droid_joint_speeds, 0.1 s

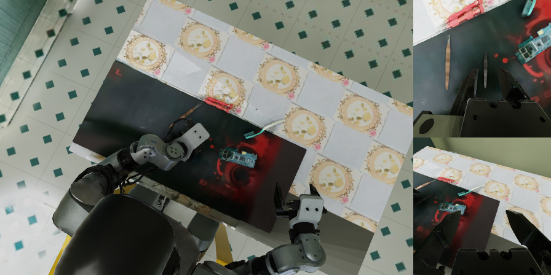R joints -7 -21 -41 -30 -16 51 81, 242 -267 150, 73 34 -60, 42 -91 -1, 82. L joints -26 17 -25 -20 -70 74 56, 237 27 39, 47 -22 -85, -41 -91 1, 35. Camera 195 -27 840, 8 4 -100, 47 -88 0

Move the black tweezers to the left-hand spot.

[0.00, 0.00, 0.00, 0.00, 0.00, 0.00, 0.00, 0.00, -0.02, 0.14, -0.20, 0.10, 0.06, -0.27, -0.16, 0.58]
